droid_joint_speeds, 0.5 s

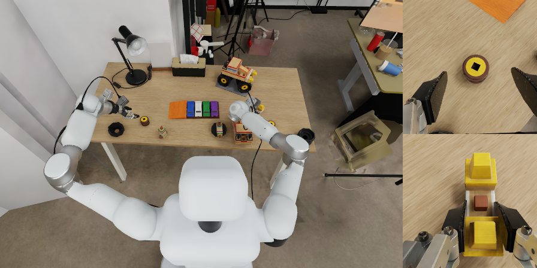R joints 15 64 -59 61 124 2 76, 747 -302 34, 49 -51 -71, -72 -70 0, 31. L joints -33 -27 69 -61 -54 29 57, 644 417 138, 44 -41 -80, -69 -73 0, 67. Camera -171 20 1177, 55 2 -84, 2 -100 -1

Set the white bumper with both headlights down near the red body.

[-0.03, 0.01, -0.01, -0.03, -0.01, 0.01, -0.04, 0.81, -0.07, -0.01, 0.11, 0.00, -0.06, -0.02, -0.02, 0.33]
